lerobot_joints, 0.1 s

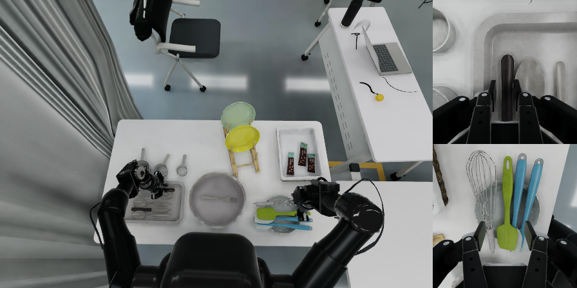R joints 107 -39 -67 94 -126 4 27, 289 -341 158, 0 0 -100, -100 -4 0, 60. L joints -65 23 30 -34 -53 -17 41, 387 268 29, 5 -35 -94, -100 -1 -5, 25. Camera 75 -9 1268, 41 2 -91, 4 -100 -1
{"right_j1.pos": 107.5, "right_j2.pos": -38.7, "right_j3.pos": -66.8, "right_j4.pos": 93.6, "right_j5.pos": -126.0, "right_j6.pos": 4.4, "right_j7.pos": 27.1, "right_grip.pos": 68, "left_j1.pos": -64.9, "left_j2.pos": 23.2, "left_j3.pos": 30.0, "left_j4.pos": -34.4, "left_j5.pos": -53.2, "left_j6.pos": -17.4, "left_j7.pos": 40.8, "left_grip.pos": 28}

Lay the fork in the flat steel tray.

{"right_j1.pos": 107.5, "right_j2.pos": -38.7, "right_j3.pos": -66.8, "right_j4.pos": 93.6, "right_j5.pos": -126.0, "right_j6.pos": 4.4, "right_j7.pos": 27.1, "right_grip.pos": 68, "left_j1.pos": -64.9, "left_j2.pos": 23.3, "left_j3.pos": 30.2, "left_j4.pos": -34.5, "left_j5.pos": -53.1, "left_j6.pos": -17.3, "left_j7.pos": 40.8, "left_grip.pos": 28}
